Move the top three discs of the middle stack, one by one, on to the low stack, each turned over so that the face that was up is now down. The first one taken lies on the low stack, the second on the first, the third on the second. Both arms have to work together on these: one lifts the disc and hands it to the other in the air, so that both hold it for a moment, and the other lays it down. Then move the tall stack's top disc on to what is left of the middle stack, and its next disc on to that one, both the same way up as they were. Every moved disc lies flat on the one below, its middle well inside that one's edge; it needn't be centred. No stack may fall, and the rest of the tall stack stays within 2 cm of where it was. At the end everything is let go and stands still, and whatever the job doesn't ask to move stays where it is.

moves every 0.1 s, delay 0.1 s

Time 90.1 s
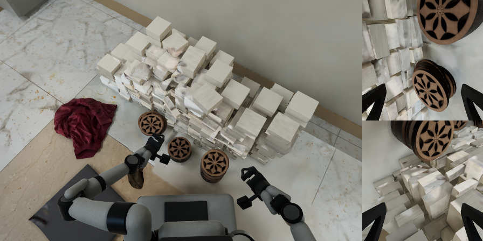C566 R575753299482582554435449555089e595677193 L478798351539572558458569442089e414713266

L511497492499504501500
L512497491499504501500
L514497490498505501500
L513497491499505501500
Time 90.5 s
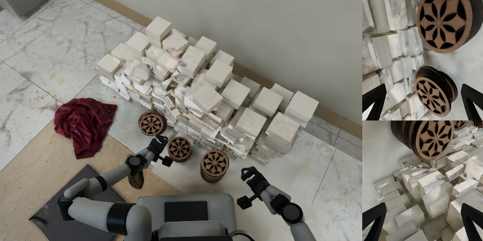C566 R575753299482582554435449555089e595677193 L482797348540573555454568443089e414712266

L513496491499505501500
L515497489499505501500
L515497490499505501500
L514496491499504500500
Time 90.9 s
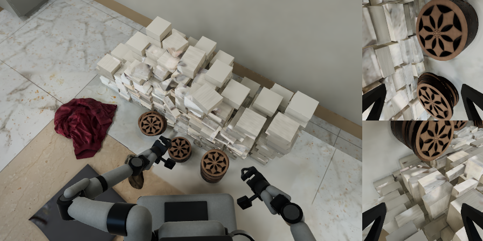C566 R575753299482582554435449555089e595677193 L486795345542575552450567445089e414711267

L513496491499504500500
L513497490499505501500
L515497490499505501500
L516497490498505501500
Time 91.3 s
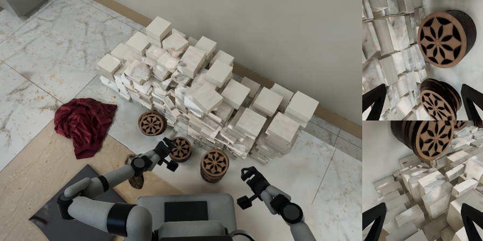C566 R575753299482582554435449555089e595677193 L490794342544575549447566446089e415710267

L516496490498505500500
L515496490499505500500
L515497489499505501500
L513498490499505501500
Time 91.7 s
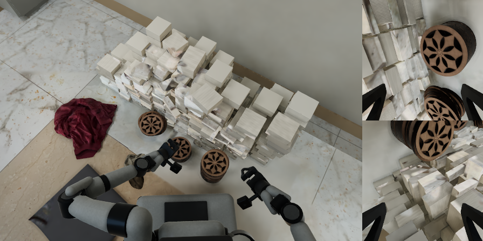C566 R575753299482582554435449555089e595677193 L496793339546577545443564448089e415710268

L514497491499505500500
L513496490499505501500
L516497488499505501500
L516496489499505501500
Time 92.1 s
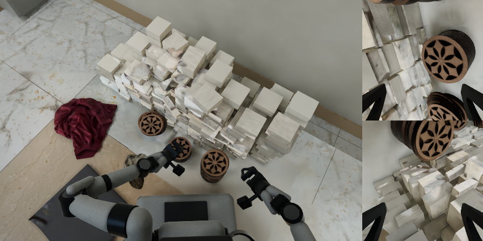C566 R575753299482582554435449555089e595677193 L500791336547578542440563451089e416709269

L515497490499505501500
L514496491499505501500
L514496490499505500500
L513497490499504500500
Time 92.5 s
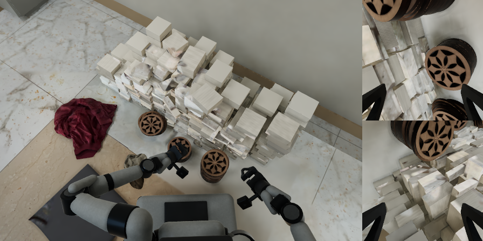C566 R575753299482582554435449555089e595677193 L505790333548579539437562454089e417709270

L513498489499504501500
L514497489498505501500
L515496490499505501500
L514496490499505501500
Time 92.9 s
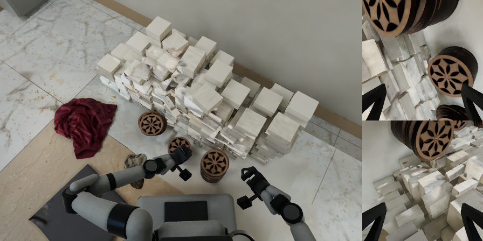C566 R575753299482582554435449555089e595677193 L510789330549580535434560456089e418710272

L515497488499505500500
L514496490499505501500
L514497489499505501500
L514496490499505500500
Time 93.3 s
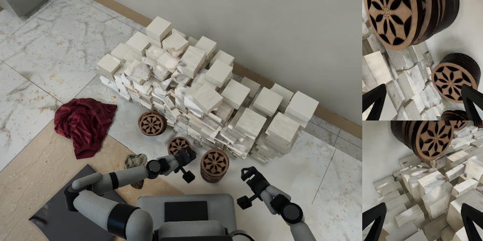C566 R575753299482582554435449555089e595677193 L515788327550581532431559459089e419710273

L513498489498505501500
L514499489498505501500
L516498489499505500500
L516498488499505500500
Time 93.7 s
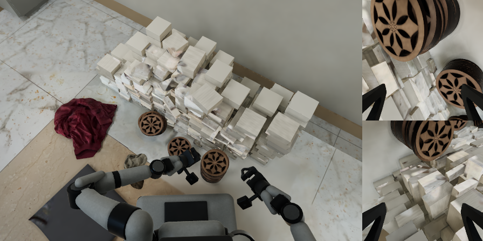C566 R575753299482582554435449555089e595677193 L520787325551581528428558462089e421710275

L514499489499505501500
L513498491499504501500
L511499492499504501500
L509499493499504501500
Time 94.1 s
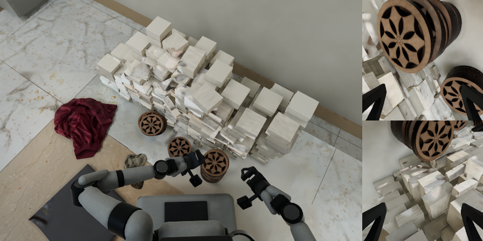C566 R575753299482582554435449555089e595677193 L524786322552582525426557465089e423712277

L508502494499503500500
L508504496
L507505496
L506506497499502501500
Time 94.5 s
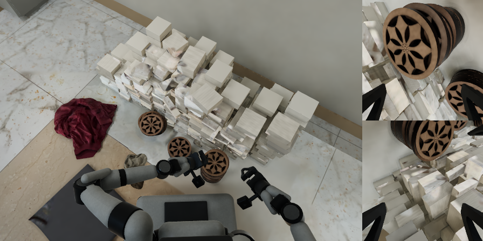C566 R575753299482582554435449555089e595677193 L528785321553582523425558467089e424712279

L505506497
L505506497
L505505496
L504506497
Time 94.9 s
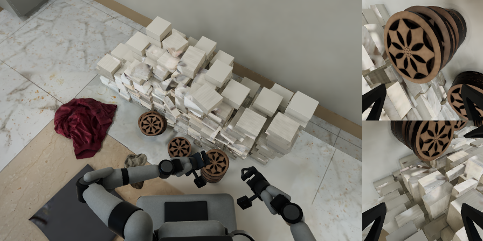C566 R575753299482582554435449555089e595677193 L530786321553582523424557468089e426714280

L504506497
L505506497499501501500
L505506497
L503507498
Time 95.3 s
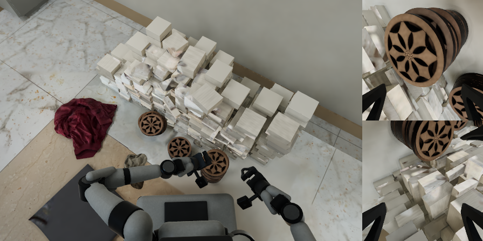C566 R575753299482582554435449555089e595677193 L532787321552582522424557468089e427715281

L503507498
L503507498
L503507498
L502506498
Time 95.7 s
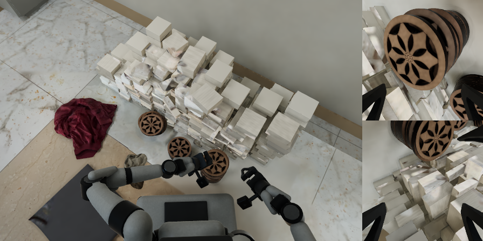C566 R575753299482582554435449555089e595677193 L533788321552582522424557469089e428716282

L501504498
L500503498
L500503498
L500503498
L500503498
L499503498
L499502499
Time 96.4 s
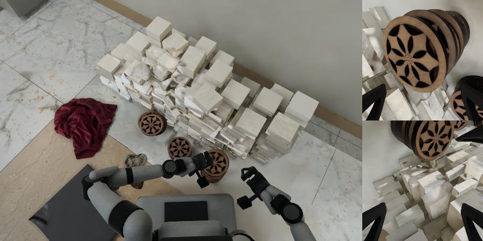C566 R575753299482582554435449555089e595677193 L533789321552582522424557468089e429717282

hold
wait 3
L501506499
L502512498
L503514497
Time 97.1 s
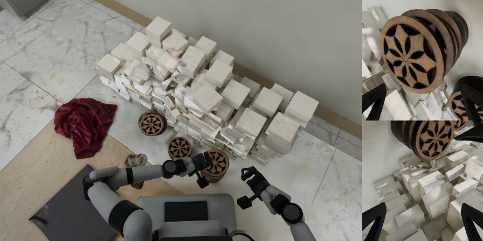C566 R575753299482582554435449555089e595677193 L533791321551583521423556468089e429718282

L504512498
L504511500501501499500
L503513500
L504513499
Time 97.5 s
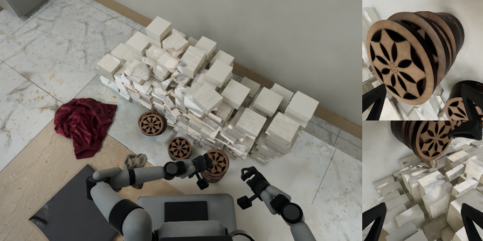C566 R575753299482582554435449555089e595677193 L533797320550584521423555468089e430721282

L505511498
L505511498
L503512499
L503510499
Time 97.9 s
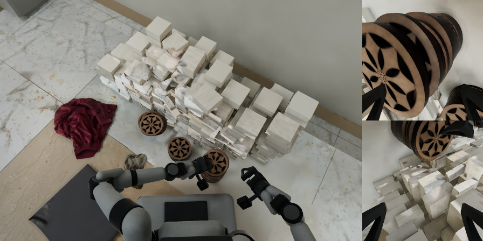C566 R575753299482582554435449555089e595677193 L534803320550584521423555468089e432724283

L501505498
L500503498
L494503497
L490503495
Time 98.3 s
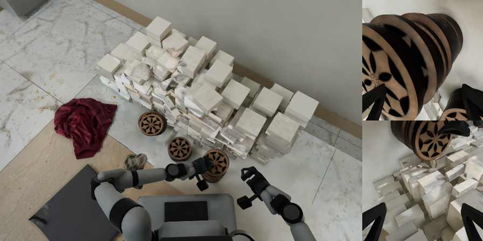C566 R575753299482582554435449555089e595677193 L534804320551583521423556469089e432725282

L486503494
L485503493
L485501494499500500483
L485501495499500500483
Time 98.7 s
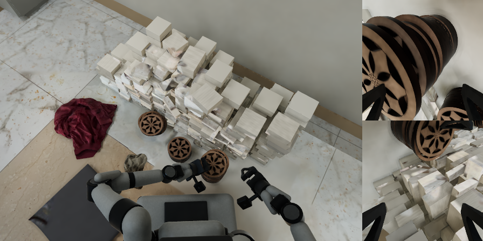C566 R575753299482582554435449555089e595677193 L531805318553582521424557469086e430724281

L491501498499500501474
L497501500500500502485
L500502500500500502475
L499504500499500502484
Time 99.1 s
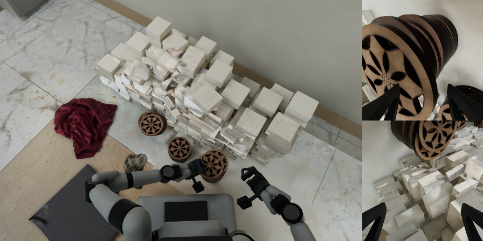C566 R575753299482582554435449555089e595677193 L530803318554581522424558470052e429722280

L496500499498500502460
L492496498498499503460
L490492497498499503462
L490491498498499503465
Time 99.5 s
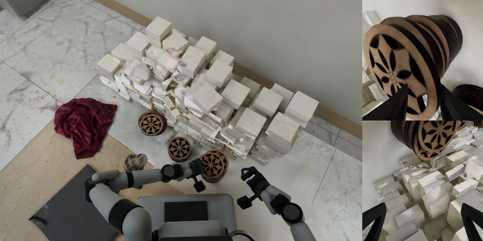C566 R575753299482582554435449555089e595677193 L532799318555581522424559471034e429721281

L490497499499499503468
L492496500499499503470
L492493500499499503472
L493490499498499502472
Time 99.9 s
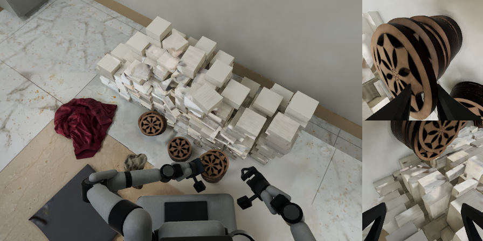C566 R575753299482582554435449555089e595677193 L531796317554581521424558471028e427719280

L494488501499499502473
L495488502499499502475
L495489502499499502477
L498490503499499501478
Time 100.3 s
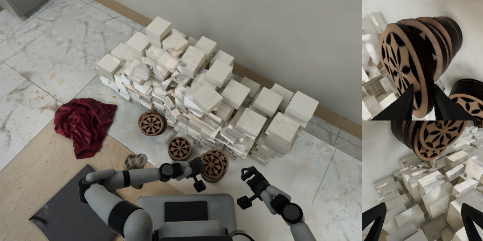C566 R575753299482582554435449555089e595677193 L531790317554582520424557471022e426716280

L500489503500499501479
L502487504500499501480
L503486504500499501481
L504486504500499501483
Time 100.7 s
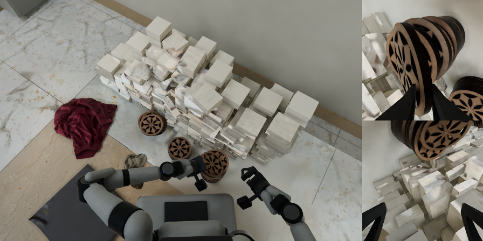C566 R575753299482582554435449555089e595677193 L532786317553582520423557470018e426714280

L505485504500499501484
L503489503499499501485
L504490503499500500486
L505489503500500500487
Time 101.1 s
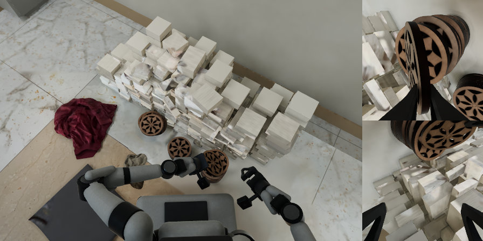C566 R575753299482582554435449555089e595677193 L534781319553582521423557470013e427712281

L507487503500500501488
L507486503500500501488
L508486504
L507486503500499500491
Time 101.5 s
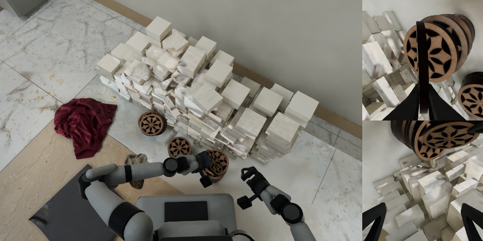C566 R575753299482582554435449555089e595677193 L536777320552583521423556470010e428711283

L505490502500499500491
L500488505500500499492
L498485507501500497492
L496482509502500497492
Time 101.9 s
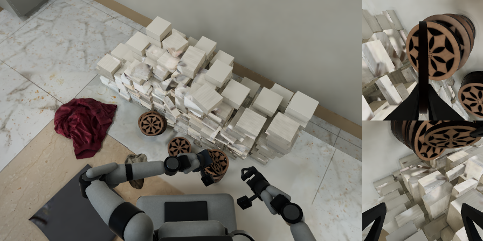C566 R575753299482582554435449555089e595677193 L537774321552583520423556468009e428710283

L496486506502500497492
L495489507502500496492
L492493508502500495492
L489495510502499495492
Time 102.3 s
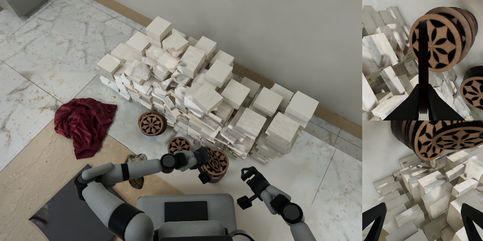C566 R575753299482582554435449555089e595677193 L534771323554581522425558470009e426708281

L488496509502499495492
L488497509502499496492
L487498510502499496492
L490497510502499496492
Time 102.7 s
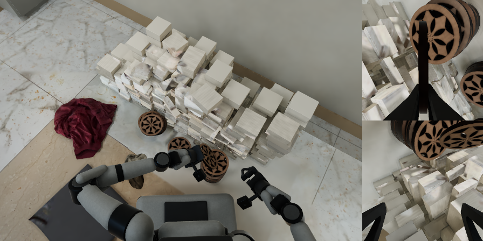C566 R575753299482582554435449555089e595677193 L529771326557578524427562470009e423707278

L489497509501499496492
L489497509501499495492
L487498510502499495492
L487499510502499496492
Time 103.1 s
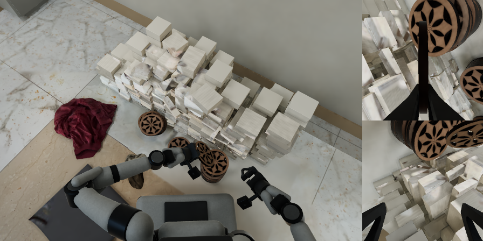C566 R575753299482582554435449555089e595677193 L524771329560575526430566471009e420706276

L488498509502499496492
L488497510503499495492
L488497510503499495492
L489498510502499496492
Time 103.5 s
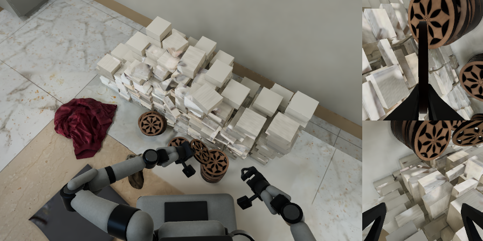C566 R575753299482582554435449555089e595677193 L519772331564572528434569471009e418705273

L489497510502499496492
L489497509502499496492
L487498509502499496492
L487497510503500496492
